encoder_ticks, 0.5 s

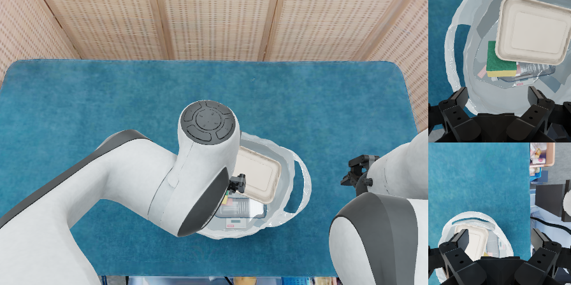R joints 0 -41 0 -154 0 113 46, 327 -250 315, 0 0 -100, -100 2 0, 85. L joints 9 -10 -42 -144 -10 136 -63, 379 5 195, 0 -1 -100, -13 -99 1, 85. Camera 217 -9 848, 38 2 -92, 7 -100 1
2048,1576,2048,294,2046,3331,2573,85,2151,1933,1567,407,1932,3599,1334,85

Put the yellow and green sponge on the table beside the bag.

2048,1576,2048,294,2046,3331,2573,85,2161,1960,1554,418,1955,3610,1290,85
